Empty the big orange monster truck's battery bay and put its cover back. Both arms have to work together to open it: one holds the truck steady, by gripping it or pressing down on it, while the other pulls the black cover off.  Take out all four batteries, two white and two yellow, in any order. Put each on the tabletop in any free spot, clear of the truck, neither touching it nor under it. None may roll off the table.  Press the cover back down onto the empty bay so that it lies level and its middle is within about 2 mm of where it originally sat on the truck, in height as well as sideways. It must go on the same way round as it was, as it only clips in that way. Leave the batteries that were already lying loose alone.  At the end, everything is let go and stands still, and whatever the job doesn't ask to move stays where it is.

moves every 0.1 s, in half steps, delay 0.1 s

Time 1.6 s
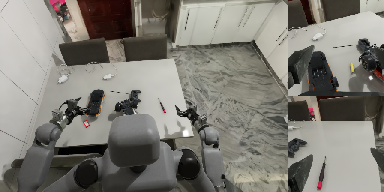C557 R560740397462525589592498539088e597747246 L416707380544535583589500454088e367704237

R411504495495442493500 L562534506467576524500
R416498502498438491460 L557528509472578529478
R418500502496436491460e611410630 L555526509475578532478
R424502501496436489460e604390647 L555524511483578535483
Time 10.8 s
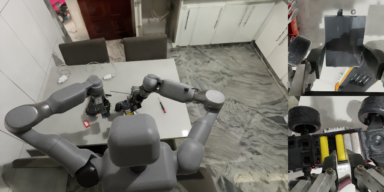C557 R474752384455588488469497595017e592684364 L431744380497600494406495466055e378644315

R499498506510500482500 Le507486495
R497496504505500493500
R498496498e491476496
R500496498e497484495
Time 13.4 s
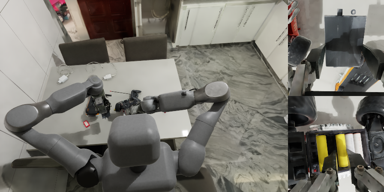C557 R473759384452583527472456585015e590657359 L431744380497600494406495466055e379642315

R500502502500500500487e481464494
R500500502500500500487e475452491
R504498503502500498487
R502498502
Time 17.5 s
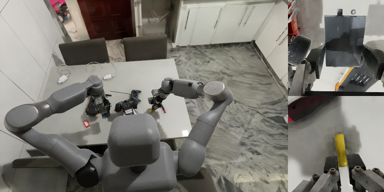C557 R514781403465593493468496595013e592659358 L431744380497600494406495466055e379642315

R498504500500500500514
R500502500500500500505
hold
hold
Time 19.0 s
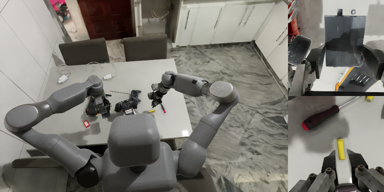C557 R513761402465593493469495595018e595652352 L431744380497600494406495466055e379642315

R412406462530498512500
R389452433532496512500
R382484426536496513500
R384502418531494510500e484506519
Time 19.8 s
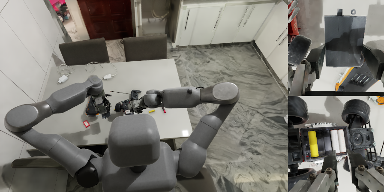C557 R476748386452583528472455585018e593648351 L431744380497600494406495466055e379642315

R488536498e459480512
R497518504e469470500
R507508505
hold
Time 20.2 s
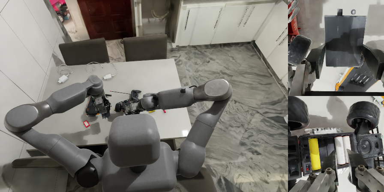C557 R473754385451583528472455585018e586646355 L431744380497600494406495466055e379642315

hold
hold
R499512504
R497522505
R497526505e470484506
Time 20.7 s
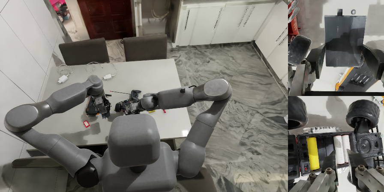C557 R473754386452583528472455585018e586646355 L431744380497600494406495466055e379642315

R499526506e465478503
R504518509
R503512505
R500506502
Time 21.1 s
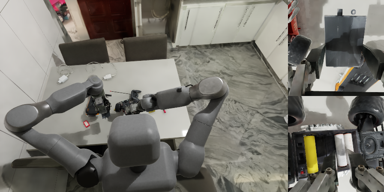C557 R472759387452583528472455585018e581644356 L431744380497600494406495466055e379642315

R500504500e488490498
R500504500500500498482e484484497
R502502502500498498482
R502502502500498498487
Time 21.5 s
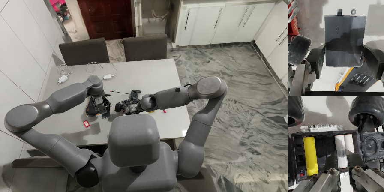C557 R472759387452583528471455585013e579642356 L431744380497600494406495466055e379642315

R502502502500500500487
R500500502500500500487e481476492
R500498502e478472489
R500496502
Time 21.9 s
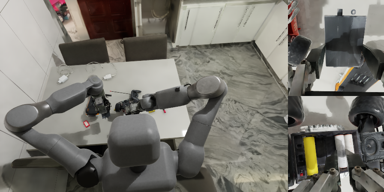C557 R472759387452583527471456585013e578641355 L431744380497600494406495466055e379642315

R500494502
R498492502
R496492501
R495492503e485482493
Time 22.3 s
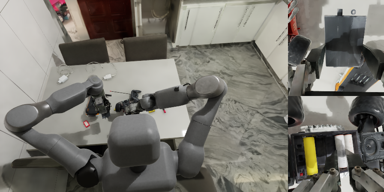C557 R472759387452584527471456585013e576639354 L431744380497600494406495466055e379642315

R495492503e485480491
R497484505
R495476505
R495482503
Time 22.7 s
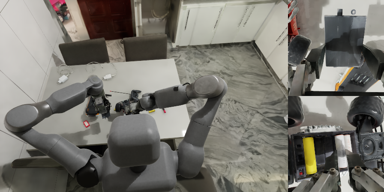C557 R472758387452584527471456585013e575637353 L431744380497600494406495466055e379642315

R496490501
R498496500
R498496500
R496496497
R496496497
R496498497
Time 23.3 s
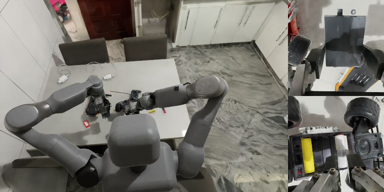C557 R472756388452583528471455585013e575636352 L431744380497600494406495466055e379642315

R498498498
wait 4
R500478500
R502454500
R536444525493502496490
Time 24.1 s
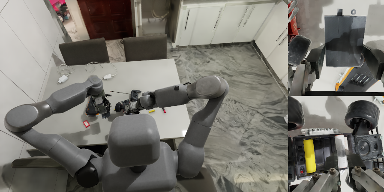C557 R472753387452584526470456585013e576634351 L431744380497600494406495466055e379642315

R572448547485502495490
R601466577479506492490
R614486582475506491490e549530498
R618504584473506491490e540544516
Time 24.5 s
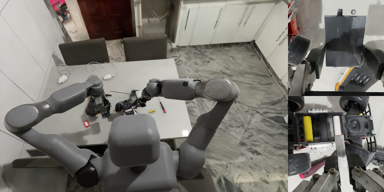C557 R486746394457589514467470590013e583633345 L431744380497600494406495466055e379642315

R615516580471506492490
R595556566475506491490
R577592556478506489490
R546622523483502493490e495580558
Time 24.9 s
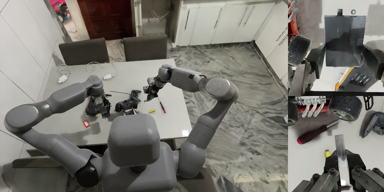C557 R506752407462593497467490594013e587642351 L431744380497600494406495466055e379642315

R524628513493502496490e506584550
R507608497
R505590497
R504564501
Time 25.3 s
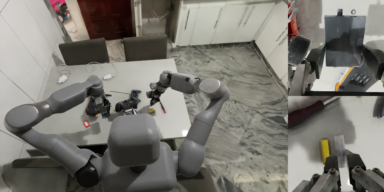C557 R511774410464593492468495595013e586655360 L431744380497600494406495466055e379642315

R504548499
R504526501e505522505
R504514501e508516502
R502504500500502500514
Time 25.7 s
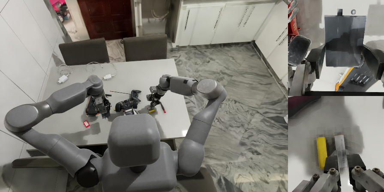C557 R511782409465593492467496594013e585660362 L431744380497600494406495466055e379642315

R502504502500502500505
hold
hold
hold
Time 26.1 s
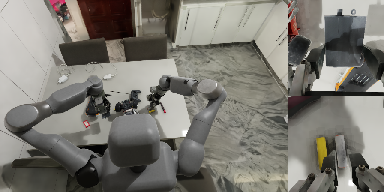C557 R511782409465593492468496595018e586660362 L431744380497600494406495466055e379642315

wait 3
R502482500
R500466500
R498428500
R494400499
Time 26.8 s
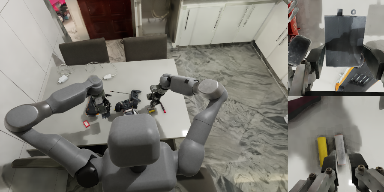C557 R512778409465593492469497595018e587658361 L431744380497600494406495466055e379642315

R485374501507498504500
R480364496511498504500e544464452
R449386468526498513500e569480438
R415410446540496522500
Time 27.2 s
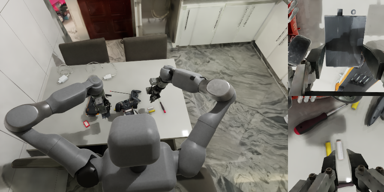C557 R510757409465593494468494595018e591650354 L431744380497600494406495466055e379642315

R397458410546492525500
R390488405552492527500
R395510392540492522500e529542500
R397514394535492519500e498542530
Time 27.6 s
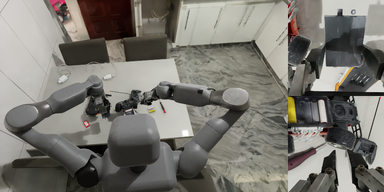C557 R488746397447579530474451583018e604652345 L431744380497600494406495466055e379642315

R418530431522492512500
R438550455507492504500
R467544493
R484536501e465492524
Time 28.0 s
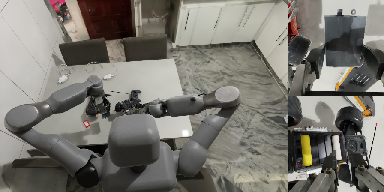C557 R474751387440570539476438574018e599657352 L431744380497600494406495466055e379642315

R495518507e478484508
R504510503
hold
hold
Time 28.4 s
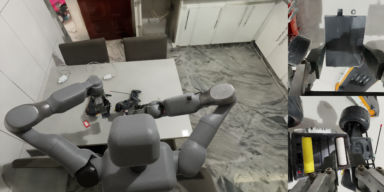C557 R472755387440570538475438574018e596657354 L431744380497600494406495466055e379642315

hold
R498508508
R497516516
R499522516
R497524514500498500500e482492509
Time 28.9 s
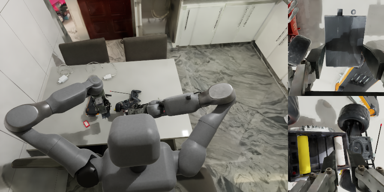C557 R472756389440570538475438574018e594657355 L431744380497600494406495466055e379642315

R498518508e480486506
R503512507
R501504504
hold
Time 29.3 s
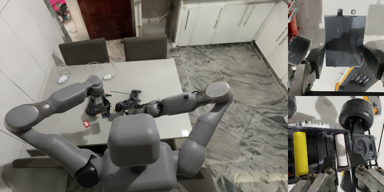C557 R471759391439570538474438574018e592656357 L431744380497600494406495466055e379642315

R500502502500500500482
R500504502500500500482
R500502502500500500488
R500502500500500500488e486482499
